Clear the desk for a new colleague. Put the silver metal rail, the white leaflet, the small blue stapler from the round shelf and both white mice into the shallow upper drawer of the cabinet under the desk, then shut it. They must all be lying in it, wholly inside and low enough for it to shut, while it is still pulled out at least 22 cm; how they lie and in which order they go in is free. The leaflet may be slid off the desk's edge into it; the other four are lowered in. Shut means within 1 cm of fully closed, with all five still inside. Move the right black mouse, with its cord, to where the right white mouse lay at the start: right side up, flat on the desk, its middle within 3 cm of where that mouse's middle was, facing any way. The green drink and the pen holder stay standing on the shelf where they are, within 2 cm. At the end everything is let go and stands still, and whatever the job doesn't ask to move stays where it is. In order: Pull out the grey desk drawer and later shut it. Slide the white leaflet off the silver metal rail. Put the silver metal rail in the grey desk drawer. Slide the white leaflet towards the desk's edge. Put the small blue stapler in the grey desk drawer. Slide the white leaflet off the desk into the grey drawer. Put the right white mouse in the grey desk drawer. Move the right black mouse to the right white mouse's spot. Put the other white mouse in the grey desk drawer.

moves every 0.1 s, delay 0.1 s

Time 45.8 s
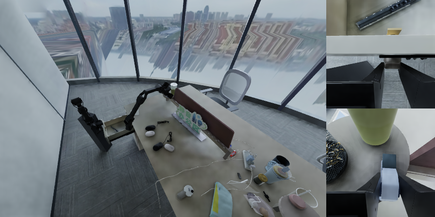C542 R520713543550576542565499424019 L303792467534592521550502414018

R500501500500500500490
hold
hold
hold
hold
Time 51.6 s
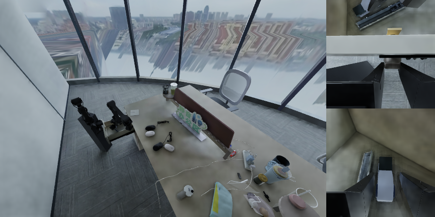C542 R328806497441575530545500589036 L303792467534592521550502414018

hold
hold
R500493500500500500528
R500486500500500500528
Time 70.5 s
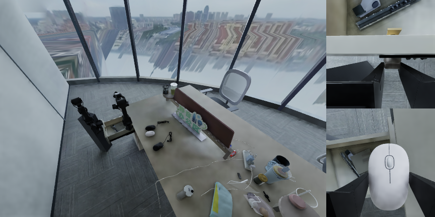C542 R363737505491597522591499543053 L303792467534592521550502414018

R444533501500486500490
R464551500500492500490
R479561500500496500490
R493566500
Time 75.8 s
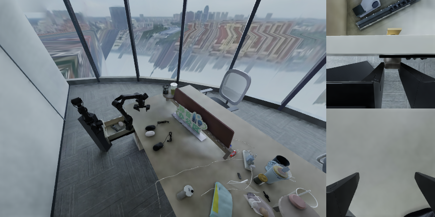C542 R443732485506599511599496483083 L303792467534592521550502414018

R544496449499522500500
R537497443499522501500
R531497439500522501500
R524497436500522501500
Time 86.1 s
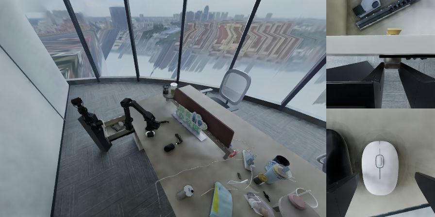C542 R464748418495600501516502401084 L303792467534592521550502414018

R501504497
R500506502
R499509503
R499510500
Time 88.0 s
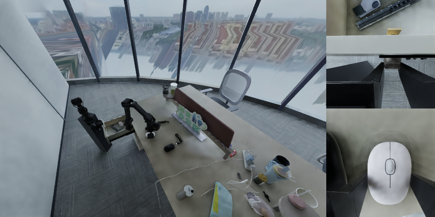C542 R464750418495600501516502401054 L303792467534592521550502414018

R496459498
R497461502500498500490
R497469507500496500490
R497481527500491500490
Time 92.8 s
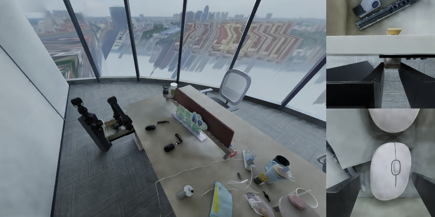C542 R362806480504600496586499551070 L303792467534592521550502414018

hold
hold
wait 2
R500493500
R500486500
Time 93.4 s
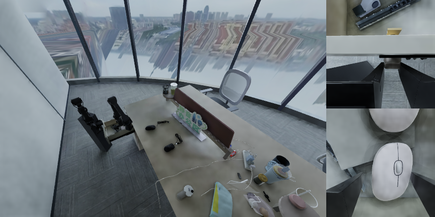C542 R362805481503600496586499551070 L303792467534592521550502414018

R500469500
R500456500
R502442499
R502434499
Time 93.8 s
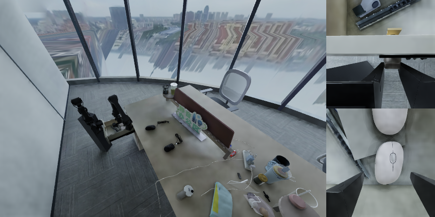C542 R361788481503600497586499551070 L303792467534592521550502414018

R502431499503499502500
R504431498506497504500
R504431500509497506500
R505431499509496506500
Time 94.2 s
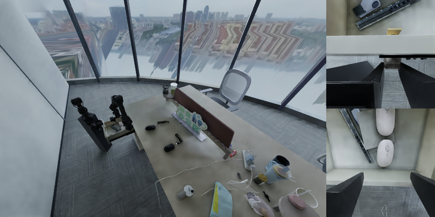C542 R362760481498600503584500554070 L303792467534592521550502414018

R505431499510496506500
R505431499511497506500
R504438499509498506500
R504446499508498505500
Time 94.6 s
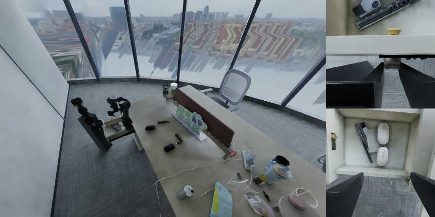C542 R364733481490598517582498557070 L303792467534592521550502414018

R503463500506498503500
R502477499503498502500
R501490500
R500497500
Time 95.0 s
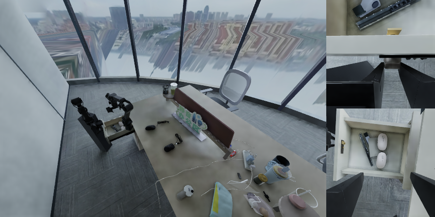C542 R365722481486597522581498559070 L303792467534592521550502414018

hold
hold
L503500502
L507499504
L515499508
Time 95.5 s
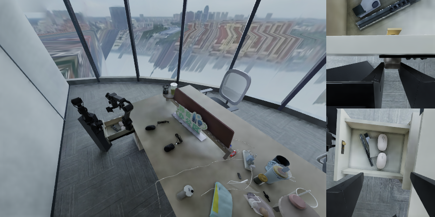C542 R365722481486597522581498559070 L304792468533592521550501414018

L521500512500500499500
L531499517501500496500
L537499521502500495500
L542499524503500495500
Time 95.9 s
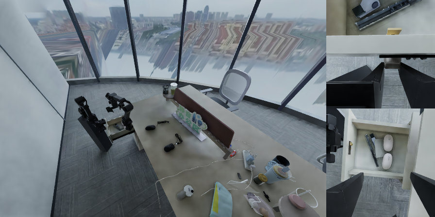C542 R365722481486597522581498559070 L315792474536591522550501413018

L544499525503500495500
L545499525503500495500
L545498526503500495500
L545498526504500494500
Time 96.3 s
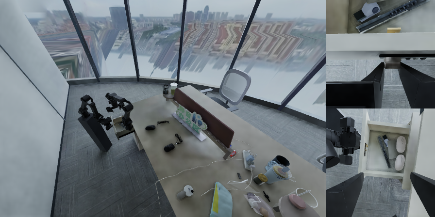C542 R365722481486597522581498559070 L332792484542587525550501413018

L545498525505500492500
L546498526505500491500
L545498526505500491500
L545498526505500490500
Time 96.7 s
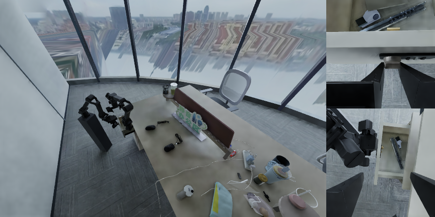C542 R365722481486597522581498559070 L350792494551581530550501413018

L545498525506500490500
L543498524506500490500
L541498523506500490500
L532499519504500492500
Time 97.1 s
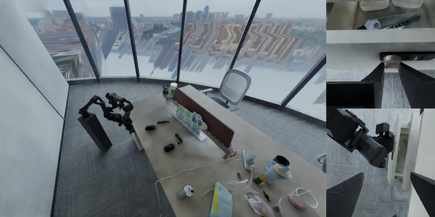C542 R365722481486597522581498559070 L367792504561570536550501413018

L526499515503500495500
L515499509
L508500505
L503500502
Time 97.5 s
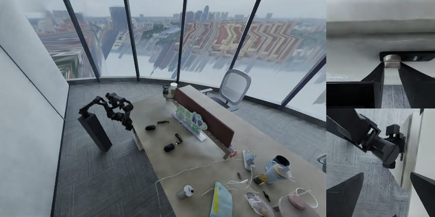C542 R365722481486597522581498559070 L375792508564567538550501413018

L504500502500500499500
L502501501
hold
hold
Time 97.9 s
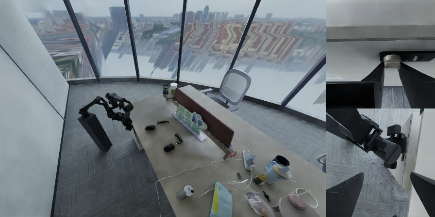C542 R365722481486597522581498559070 L376792509565566538550501413018

hold
L499500500500499500527
L499500500500500500527
L498500500500500500517
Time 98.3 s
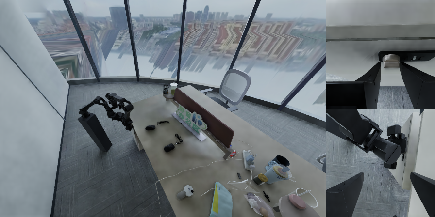C542 R365722481486597522581498559070 L376792508565566537549500413047

L498500500
L493496496501501500500
L487493492
L475488486500503500500
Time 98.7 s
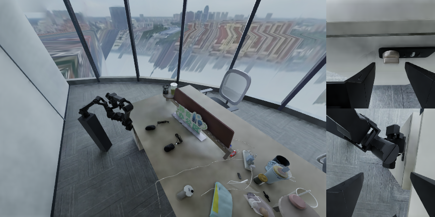C542 R365722481486597522581498559070 L373791507565566537548501413043

L467483481500505500500
L471485484500504500500
L480489488
L491494495
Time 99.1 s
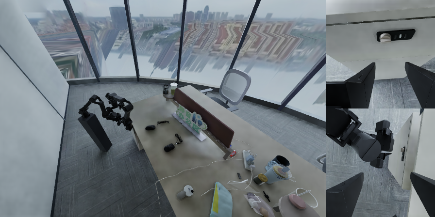C542 R365722481486597522581498559070 L362785500567566533544501410043

L497498500
hold
hold
hold
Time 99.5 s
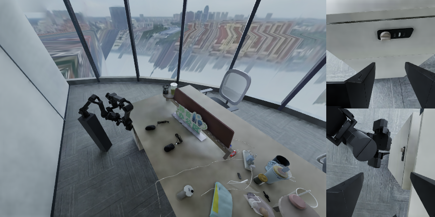C542 R365722481486597522581498559070 L362785500567566533544501410043

hold
hold
hold
hold
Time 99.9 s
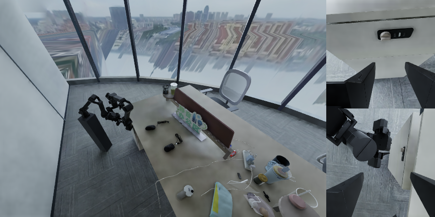C542 R365722481486597522581498559070 L362785500567566533544501410043

hold
hold
hold
hold
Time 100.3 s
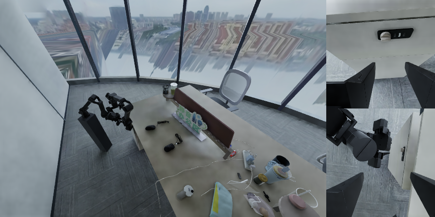C542 R365722481486597522581498559070 L362785500567566534544501410043

hold
hold
hold
hold
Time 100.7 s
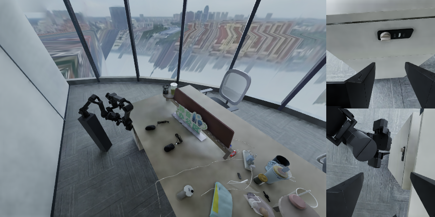C542 R365722481486597522581498559070 L362785500567566534544501410043

done
